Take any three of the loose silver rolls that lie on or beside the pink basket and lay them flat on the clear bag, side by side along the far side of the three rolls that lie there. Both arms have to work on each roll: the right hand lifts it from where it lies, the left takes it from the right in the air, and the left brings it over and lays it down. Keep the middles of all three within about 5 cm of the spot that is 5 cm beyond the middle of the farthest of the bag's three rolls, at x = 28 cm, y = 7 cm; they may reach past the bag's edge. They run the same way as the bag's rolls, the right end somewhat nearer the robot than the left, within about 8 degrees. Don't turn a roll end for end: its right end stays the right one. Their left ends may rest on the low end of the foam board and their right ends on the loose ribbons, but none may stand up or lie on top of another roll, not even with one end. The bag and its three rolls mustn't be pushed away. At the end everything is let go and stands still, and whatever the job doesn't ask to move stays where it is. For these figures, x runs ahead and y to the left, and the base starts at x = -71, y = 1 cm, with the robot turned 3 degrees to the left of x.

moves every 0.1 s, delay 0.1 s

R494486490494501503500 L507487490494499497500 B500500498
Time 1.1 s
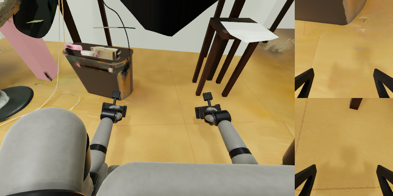C545 R586658381513567573598481500089e574602264 L449657385489568573598521495089e455602269

R487473480489502505500 L514473481489498494500
R483461479488502506500 L518463480489498493500
R488466476487503505500 L516466479488498493500
R488467475487503505500 L514468477487498493500
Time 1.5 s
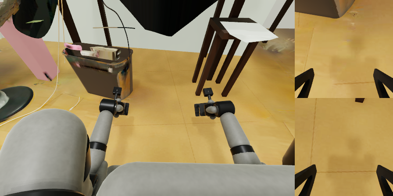C545 R581648373509579561599489500089e574602264 L455647377494579561599513494089e455602268

R484465477487502506500 L516466478488498493500
R479461480488502508500 L518462481489498493500e511497515
R480462482492501508500 L517465482492499492500
R487475490494502504500 L510477491494498496500
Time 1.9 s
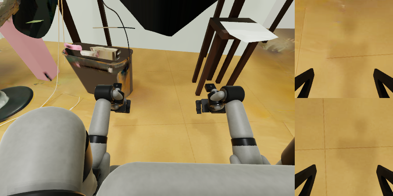C545 R575636363503589545600498497089e572601267 L462636366501590544600502494089e457601271

R497475496498500501500 L499474498499499500500
R502481497497501499500 L497478500498498501500
R500470499 L500467502
R500464500501499500500 L499462503502500500500
